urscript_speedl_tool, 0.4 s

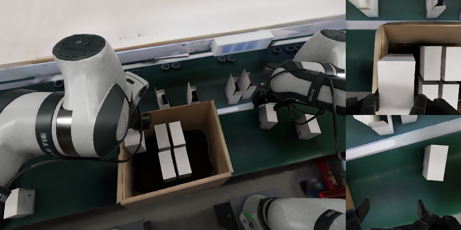R 391 628 348, -2 100 -3, 100 2 -8, 81. L -130 513 193, -1 100 1, 98 0 20, 49. Camera 852, 0 89 45, 100 0 0

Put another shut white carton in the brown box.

speedl(in_tool([0.064, 0.109, 0.051, 0.01, 0.04, 0.08]), a=5) # right
rq_move(27) # right
speedl(in_tool([0.026, 0.021, 0.134, 0.01, 0.00, 0.03]), a=5) # left
rq_move(115) # left
